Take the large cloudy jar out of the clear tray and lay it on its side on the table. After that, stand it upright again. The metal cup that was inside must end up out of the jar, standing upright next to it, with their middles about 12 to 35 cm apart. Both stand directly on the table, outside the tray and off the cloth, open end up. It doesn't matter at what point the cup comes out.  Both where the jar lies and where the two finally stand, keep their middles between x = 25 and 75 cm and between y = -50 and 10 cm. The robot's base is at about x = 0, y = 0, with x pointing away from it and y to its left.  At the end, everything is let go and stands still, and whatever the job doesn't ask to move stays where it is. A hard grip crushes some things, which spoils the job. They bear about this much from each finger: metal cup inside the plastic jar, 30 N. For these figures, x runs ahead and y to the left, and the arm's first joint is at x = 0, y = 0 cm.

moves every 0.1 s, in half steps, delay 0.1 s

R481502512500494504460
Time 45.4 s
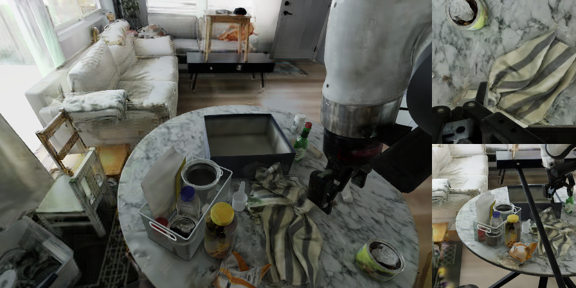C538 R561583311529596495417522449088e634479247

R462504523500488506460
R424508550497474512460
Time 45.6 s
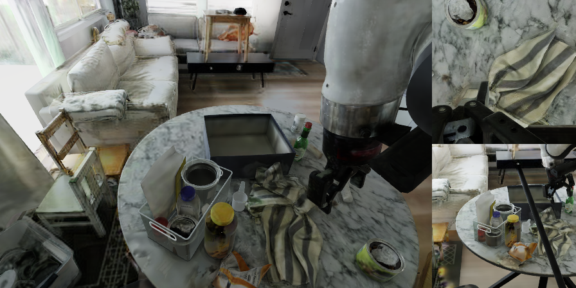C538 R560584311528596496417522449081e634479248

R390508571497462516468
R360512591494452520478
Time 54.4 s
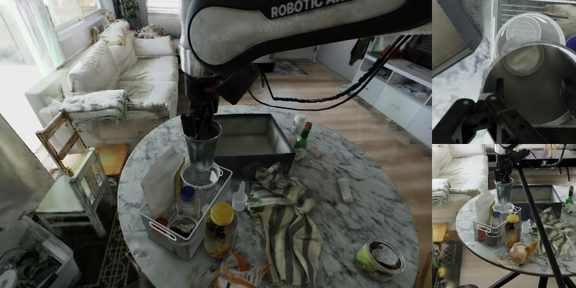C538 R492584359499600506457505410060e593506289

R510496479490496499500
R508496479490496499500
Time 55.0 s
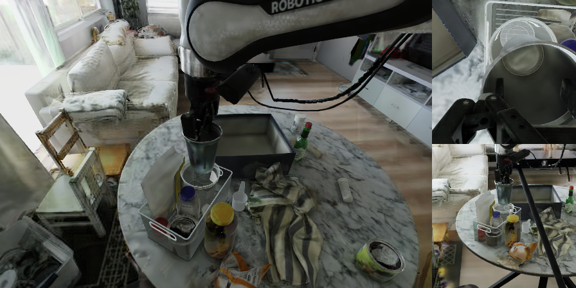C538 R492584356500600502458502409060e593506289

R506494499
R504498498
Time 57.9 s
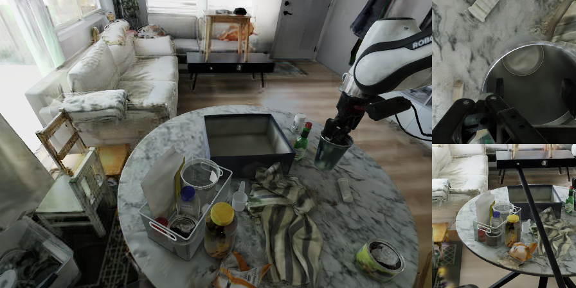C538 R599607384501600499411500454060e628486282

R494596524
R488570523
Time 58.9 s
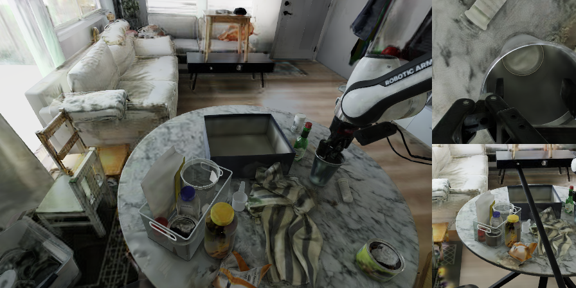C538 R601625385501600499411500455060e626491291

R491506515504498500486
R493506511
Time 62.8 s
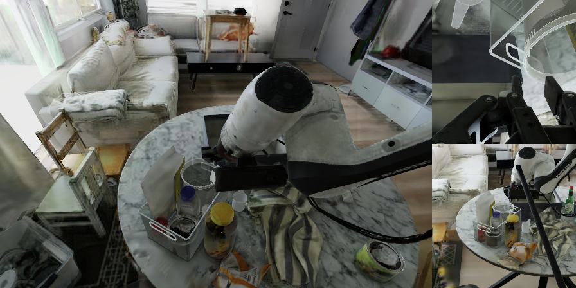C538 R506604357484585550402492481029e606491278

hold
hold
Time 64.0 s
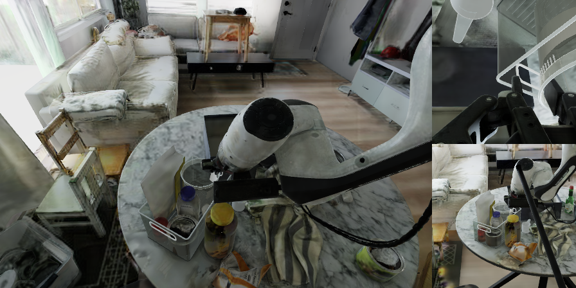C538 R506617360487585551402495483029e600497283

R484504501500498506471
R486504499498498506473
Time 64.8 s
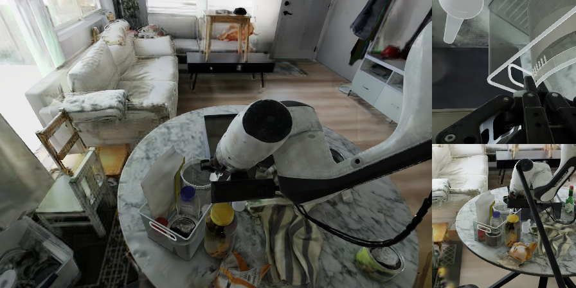C538 R504617360484585551402493482005e599498283

R500506498
R502506498
R502506498
R502506498
R502506498
R502506498
R502506498
R502506498
R502506498
R502506498
R502506498
R502506498
R502506498
R504484496
R504462496
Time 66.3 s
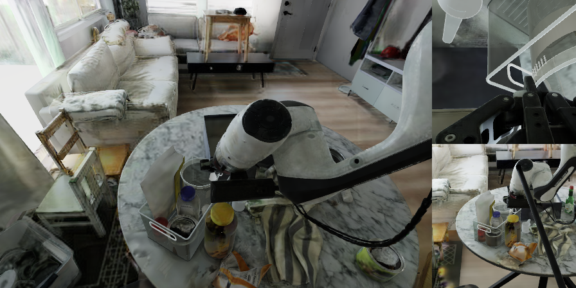C538 R504617360484585551402493482005e599498283

R506414495
R510366495
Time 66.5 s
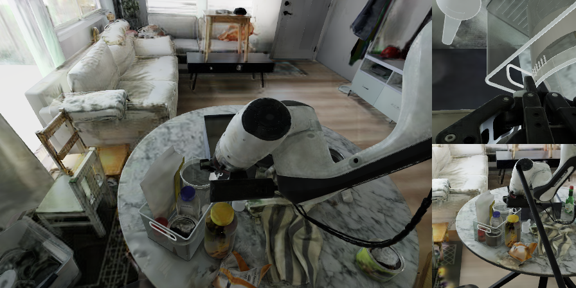C538 R503616360484585550402492483005e599497283

R518316496
R527288492504498496495
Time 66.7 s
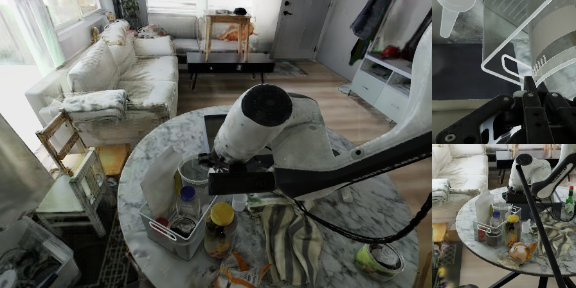C538 R502609360484586549402491483005e601495282

R549288490499492492495
R571298488493484489495
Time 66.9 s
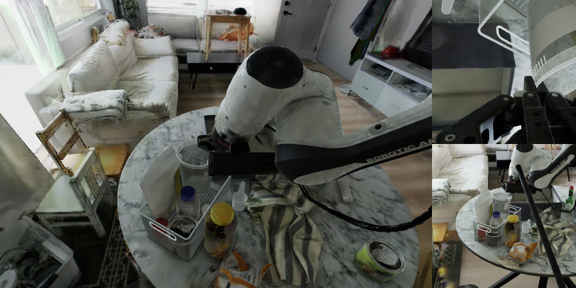C538 R502595361483585549402490482005e606491278

R605362493482472480495
R603420492481472482495
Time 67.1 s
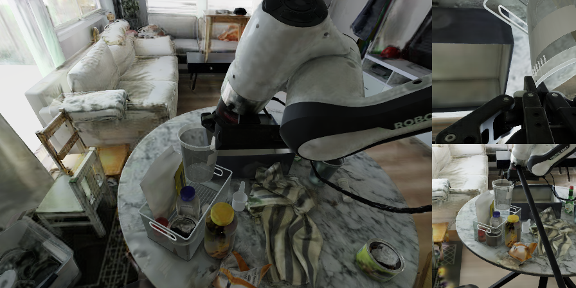C538 R505581361482587546403491479005e612487273

R623468494474462478495
R599492488477468482495
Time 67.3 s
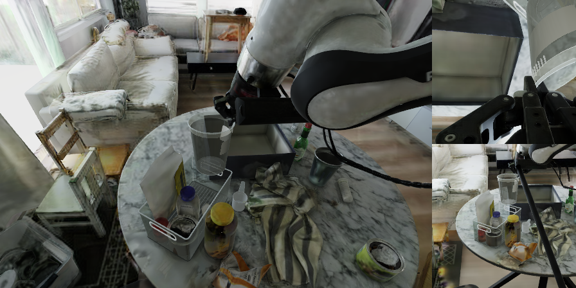C538 R512575362483590540404494472005e616484270

R619504490470458477495
R639504491462450473495
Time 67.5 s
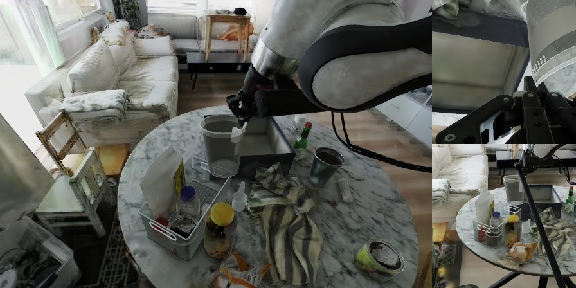C538 R519576363484593532407496465005e618484269

R659510491454442468495
R667510494453438466495
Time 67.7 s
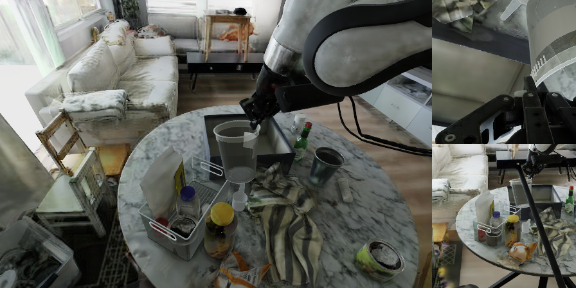C538 R528578363488597520411498454005e620483270

R657518491453438462495
R645530488453438460495
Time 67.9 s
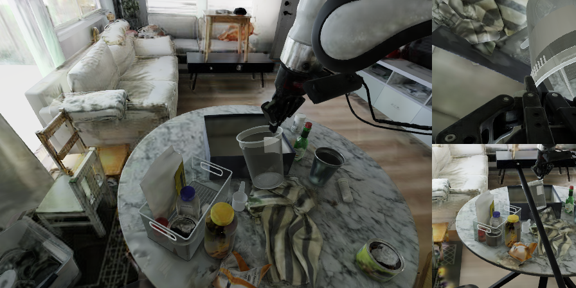C538 R542581363495600507419500441005e621483271

R632550483454440454495
R628564485458442448495
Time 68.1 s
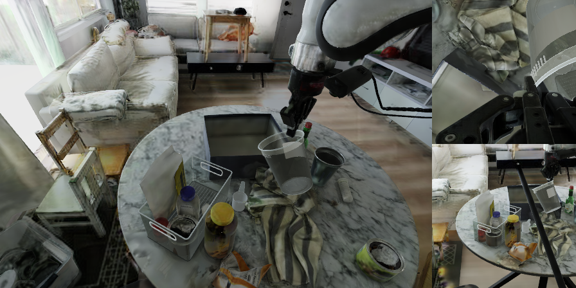C538 R553584362505600494429500430005e621484274

R626576484463444441495
R626580484467444437495
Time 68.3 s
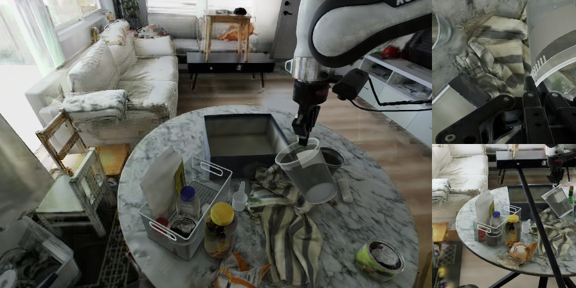C538 R563590360519597485440500420005e619487279

R624582484469446435495
R622582482469446435495
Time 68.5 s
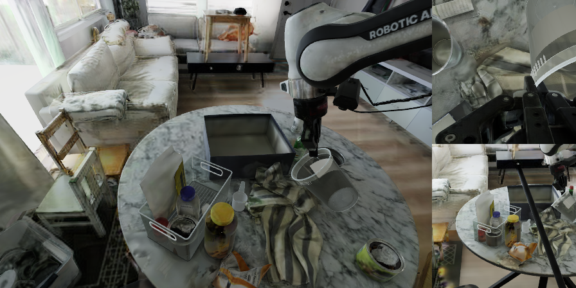C538 R573599359536591481451501413005e616490284

R616594482473450438495
R612604483477452442495
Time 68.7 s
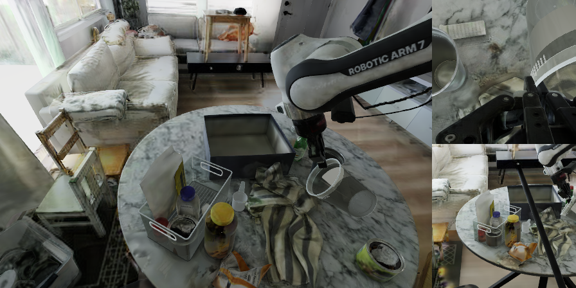C538 R582607357553582480464501407005e612494288

R598610484484462453495
R584608485489472461495
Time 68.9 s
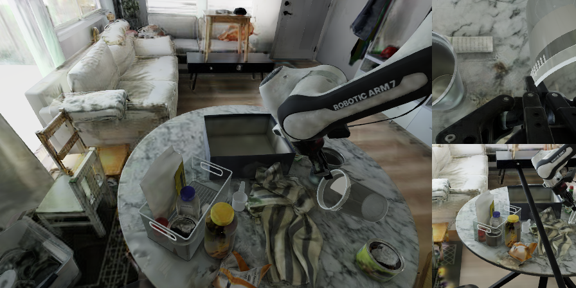C538 R589617355566573482474499403005e608498293

R561582495496480474495
R542558503501488482495
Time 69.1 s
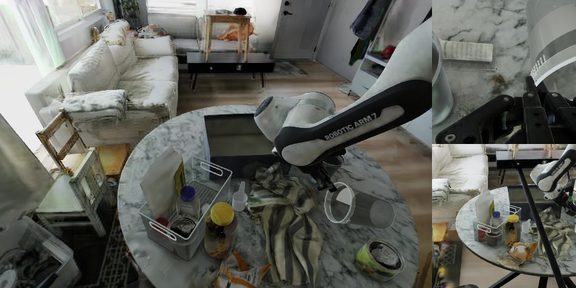C538 R595627353574566483481496402005e605503297

R525530508507492491495
R513514511508496495495
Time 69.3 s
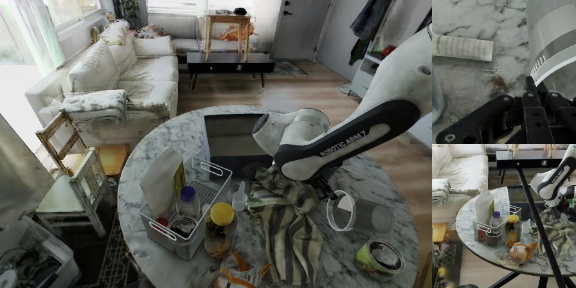C538 R598634352576562484484495402005e603507299

R507504513510496497495
R505502512510498497495
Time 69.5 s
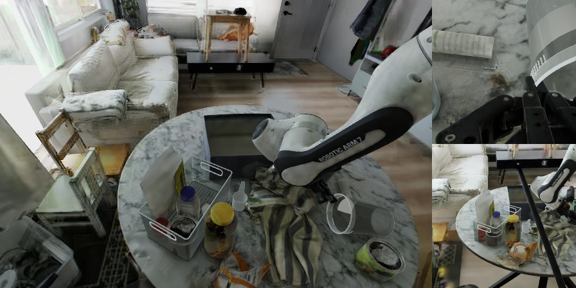C538 R598637352577562484484495401005e602508300

R505498512510498497495
R505498512510498497495
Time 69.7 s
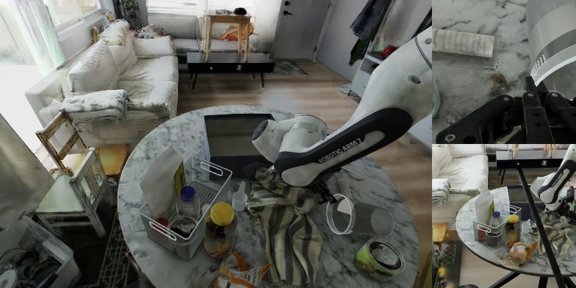C538 R598637352577562485485495401005e602508300

R505496512510498497495
R505496512510498497495
R505496512510498497495
R505496512510498497495
R505498510508498499540
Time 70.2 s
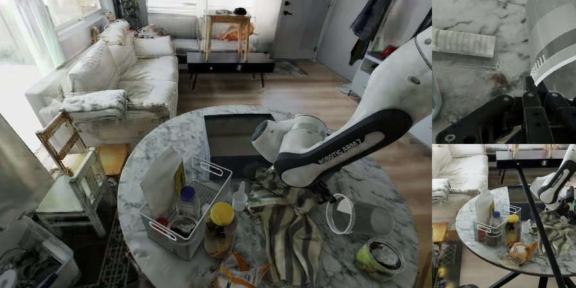C538 R598637352577562485485496401005e602508300

R505498508508500499540
R505498506504500498540
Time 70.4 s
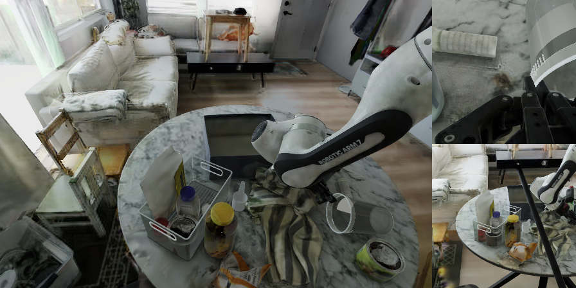C538 R598637353578562487485498401012e601509300

R506492500502500498540
R502490498500500500532
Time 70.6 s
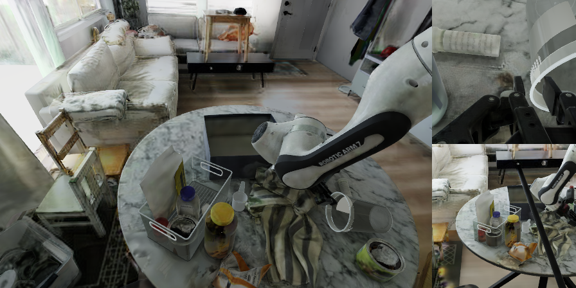C538 R599638354578562488485499401030e601509301

R500488498500498500523
R500488496500498500513
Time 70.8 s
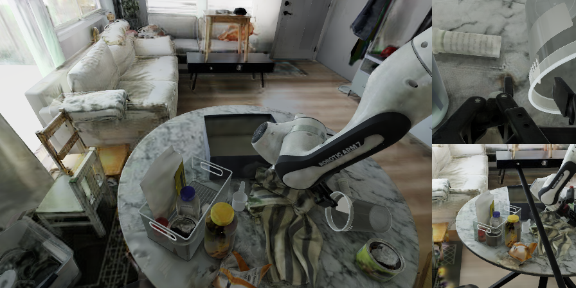C538 R599638354578562488485499401050e601509301

R500488496
R502490496
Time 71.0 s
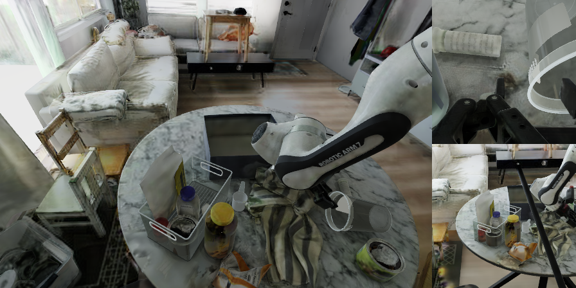C538 R599638354578562488485500401059e601509300

R504492496
R504494498
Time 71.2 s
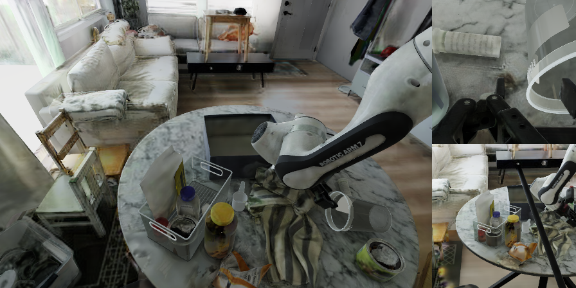C538 R598637354578562488486500401059e601508300

R502498498
hold
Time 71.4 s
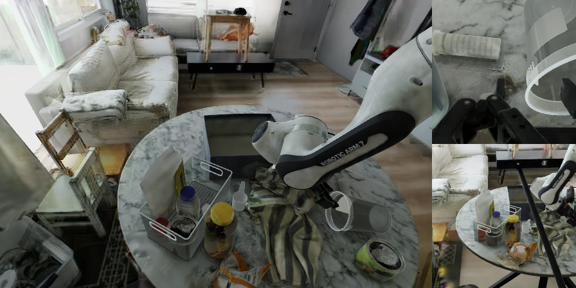C538 R599637354578562489486500401059e602508300

hold
hold
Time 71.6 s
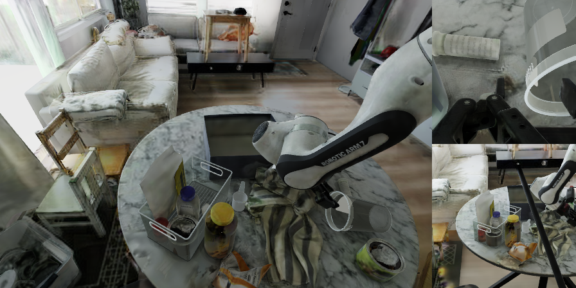C538 R599637354578562488486500401059e602508300

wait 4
R501500506498502500471
R505502512498504500471
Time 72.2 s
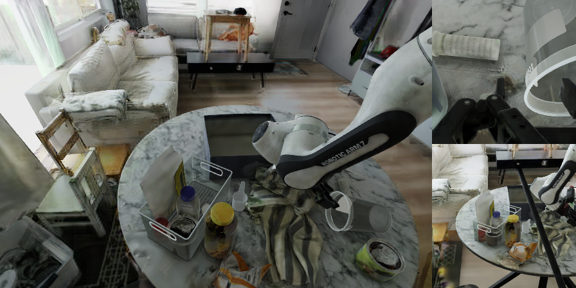C538 R599637353578562488486500401057e602508300

R505502512498504500460
R501502510498502500460
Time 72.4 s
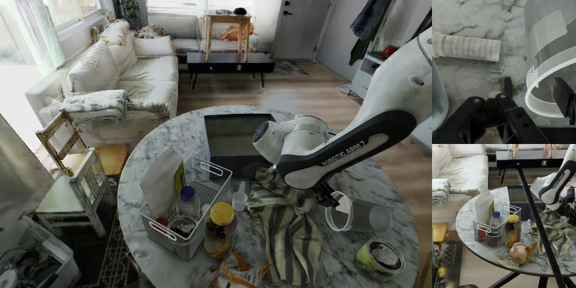C538 R600637354578561488485500401041e602508300

R497502508498502502465
R495502508498502502474
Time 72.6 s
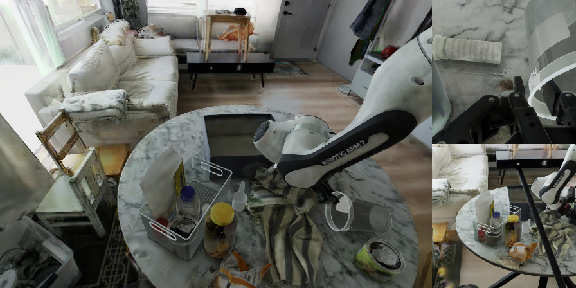C538 R600636354578561488485500401021e602508300

R495502508498502502484
R495502508498502502494
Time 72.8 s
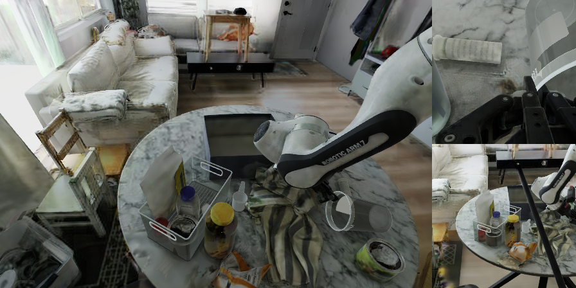C538 R600636354578561488485500401006e602508300

R496504506498502502495
R496504504498502500495
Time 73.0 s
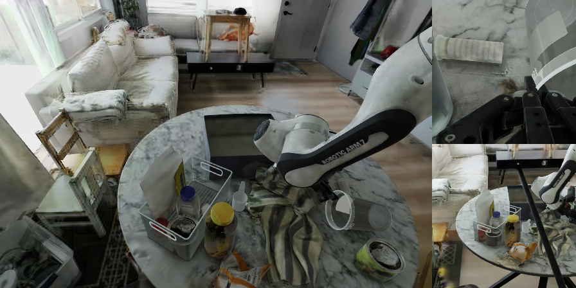C538 R600636355578562488485500401005e602508300

R496506500496502500495
R496506496
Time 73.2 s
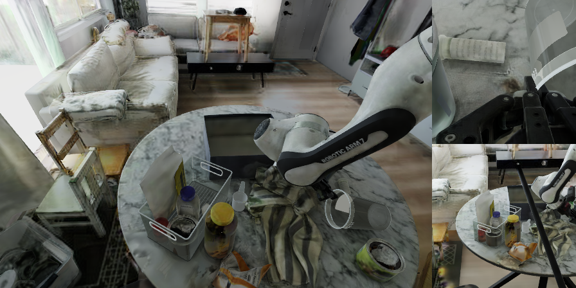C538 R600636356578562488485500401005e602508300

R497504494
R497502494
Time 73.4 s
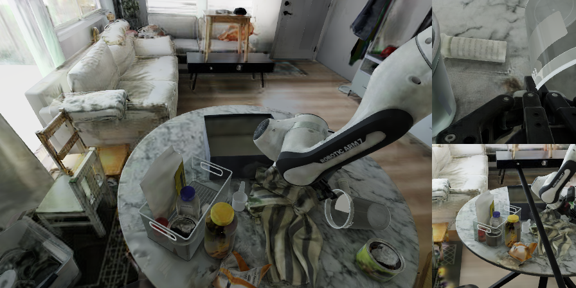C538 R600636356578561488485500401005e602509300

R497502494
R499502494
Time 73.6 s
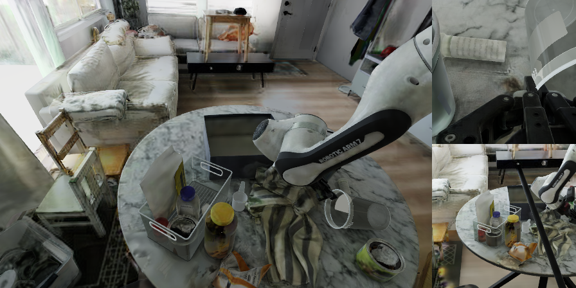C538 R600637356578561487485499401005e602509301

R498500496
R498478498501500510495
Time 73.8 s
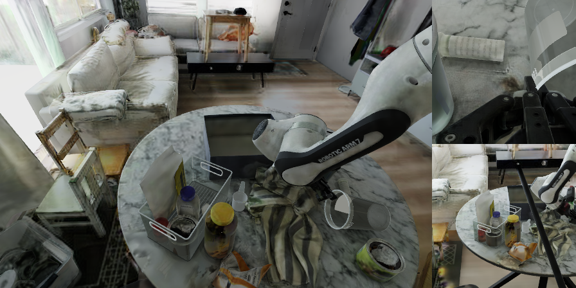C538 R600637355578561487484499401005e602509301

R496456500502500518495
R496426502505498541495
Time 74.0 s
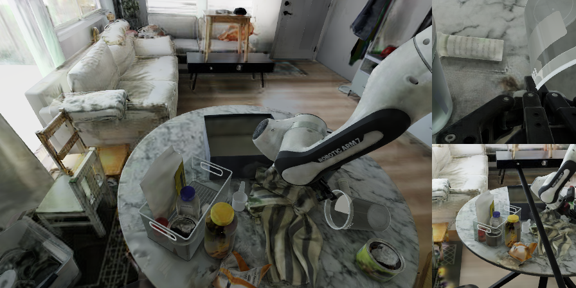C538 R599636355577562486483498401005e602508301

R498400502509498561495
R508386497512498577495
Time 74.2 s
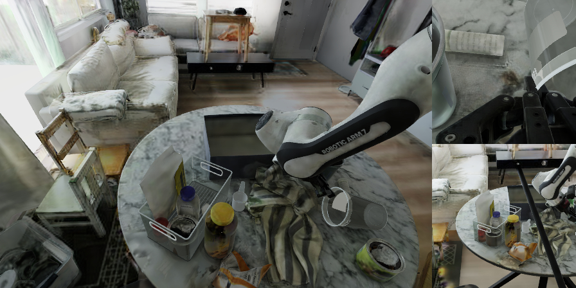C538 R597634357571569485483496402005e606505299

R517380489513496583495
R526394482515496588495
